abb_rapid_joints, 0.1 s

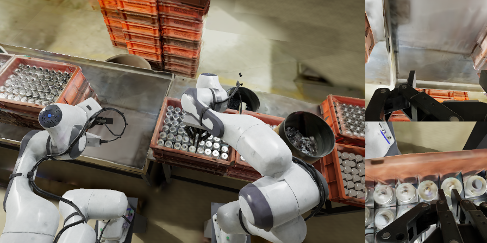R joints 16 -11 7 -128 17 90 32, 303 -93 297, -51 7 -86, 23 97 -6, 14. L joints 1 -62 8 -161 4 126 4, 347 352 388, 46 -1 -89, 1 100 -1, 88. Camera -84 -37 1192, 49 1 -87, 6 -100 1
T_ROB_R: MoveAbsJ [16.1,-11.0,7.1,-128.1,16.5,90.1,32.0], vmax, fine, tool0;
T_ROB_R: g_MoveTo 13.8;
T_ROB_L: MoveAbsJ [1.4,-62.4,7.8,-160.7,4.5,125.5,4.3], vmax, fine, tool0;
T_ROB_L: g_MoveTo 88.4;

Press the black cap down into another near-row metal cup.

T_ROB_R: MoveAbsJ [16.7,-11.6,7.0,-128.9,19.4,90.4,28.5], vmax, fine, tool0;
T_ROB_R: g_MoveTo 0.0;
